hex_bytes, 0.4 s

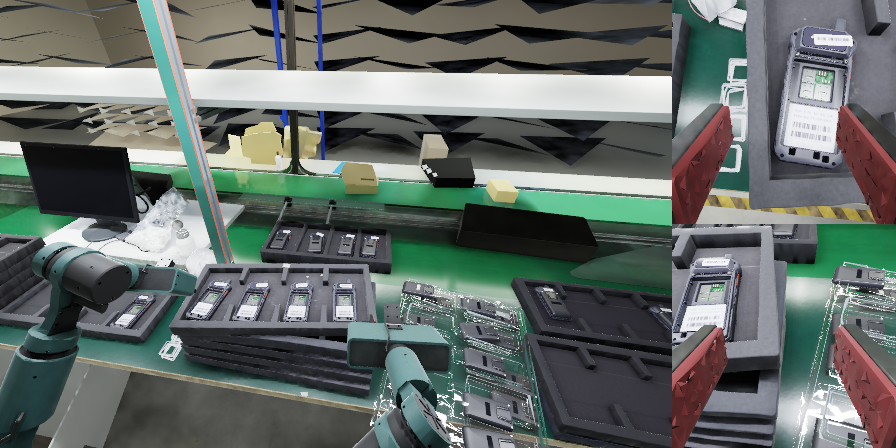R 99 472 345, 3 56 83, 100 2 -5, 43. L -360 474 434, 3 82 57, 100 0 -6, 43. Base. Camera 709, 0 56 83, 100 0 0

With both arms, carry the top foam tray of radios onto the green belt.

80080080080080080083D8008008008008008008289027D082B
